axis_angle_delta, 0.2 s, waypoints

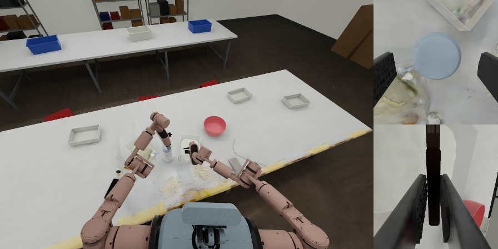R 635 36 112, 71 12 -69, 68 11 72, 11. L 596 224 222, 8 -11 -99, -82 -57 0, 81. Camera -49 70 1206, 65 1 -76, 3 -100 2

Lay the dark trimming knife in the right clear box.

right position: 0.0 0.0 -1.4; rotation: 0.24 0.91 -0.33 0.1; gripper: 0.7
left position: 0.0 0.0 0.0; rotation: -0.12 -0.39 -0.91 0.1; gripper: 8.2
